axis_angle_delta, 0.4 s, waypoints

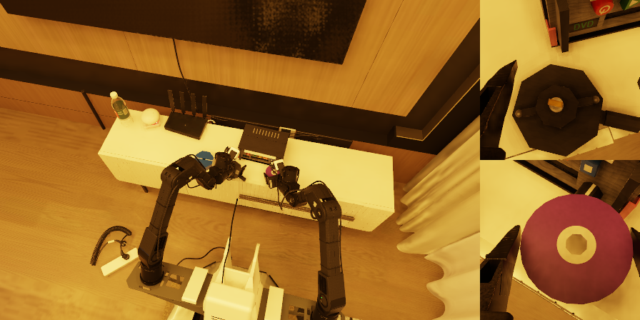R 486 -51 65, 71 42 -57, 51 -86 1, 80. L 492 132 78, 80 -21 -57, -28 -96 -5, 88. Camera -202 -51 1320, 49 12 -86, 24 -97 1

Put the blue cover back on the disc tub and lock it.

right position: -0.3 14.3 0.9; rotation: 0.01 0.08 1.00 4.2; gripper: 3.9
left position: -1.8 15.3 -0.7; rotation: 0.24 0.58 -0.78 27.4; gripper: 10.1
